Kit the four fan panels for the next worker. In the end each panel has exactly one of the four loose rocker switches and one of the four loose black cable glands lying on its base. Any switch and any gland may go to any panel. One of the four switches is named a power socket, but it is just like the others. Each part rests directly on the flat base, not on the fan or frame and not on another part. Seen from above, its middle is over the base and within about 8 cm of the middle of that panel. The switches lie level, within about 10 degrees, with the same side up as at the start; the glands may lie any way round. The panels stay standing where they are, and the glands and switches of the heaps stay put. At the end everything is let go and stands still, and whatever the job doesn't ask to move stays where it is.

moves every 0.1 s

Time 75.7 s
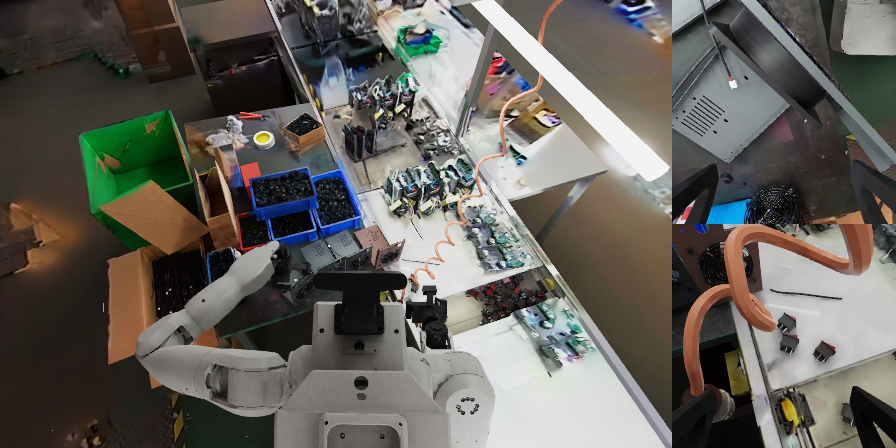C556 R572831386500560580600501500089e568814236 L448836407499600497500497400089e374785329

R503501500500494501469 L500485500
R506501501501489501469 L502471499
R511501501501488500482 L501464502
R512503501500488500500 L498465513504502497500e488475511
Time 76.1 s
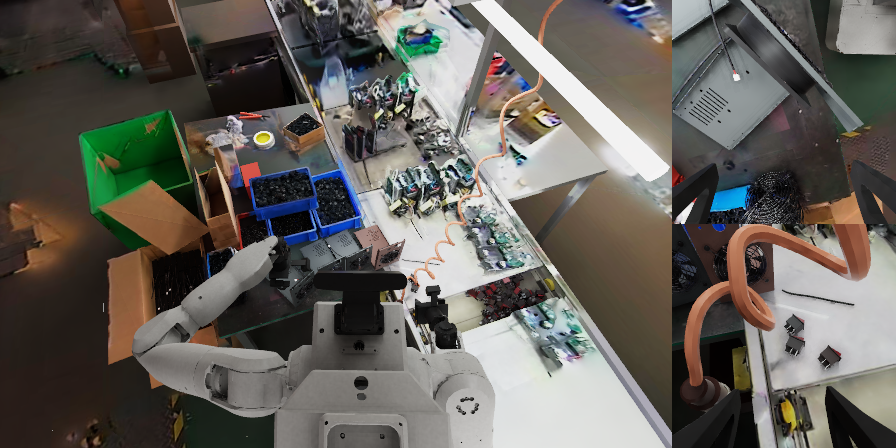C556 R573832386487560579599504513057e578813236 L448826407500600497500497400089e372781331

R508504501500486501500 L496469519505503495500e488474510
R508503502501488500500e546491503 L492474520504502496500
R509504501500488501500 L491481529506501495500
R511504502500487501500 L493492532506502493500
